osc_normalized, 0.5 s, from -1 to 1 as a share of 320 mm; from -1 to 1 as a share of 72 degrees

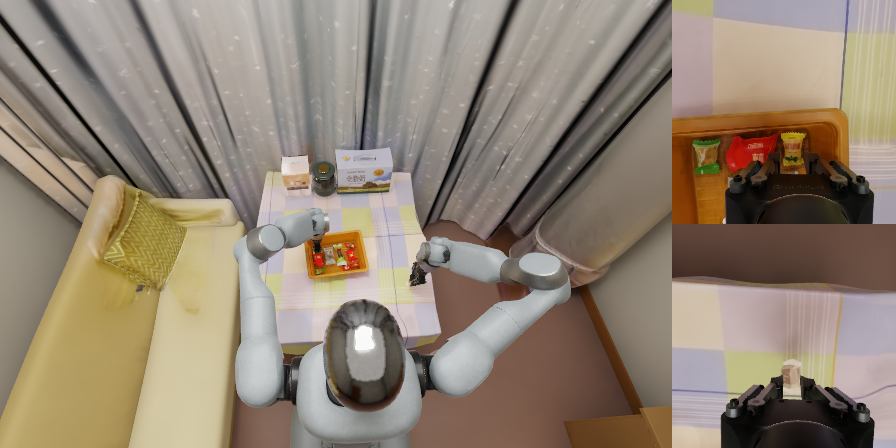R 414 -280 62, 0 15 -99, -100 3 0, 20. L 613 104 25, 12 1 -99, 99 4 12, 28. Camera -125 44 1415, 53 -2 -85, -5 -100 -1

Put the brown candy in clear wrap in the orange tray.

[0.120, 0.377, 0.115, -0.002, 0.043, 0.046, 0.93, -0.093, 0.147, 0.260, -0.001, 0.000, 0.002, 0.39]
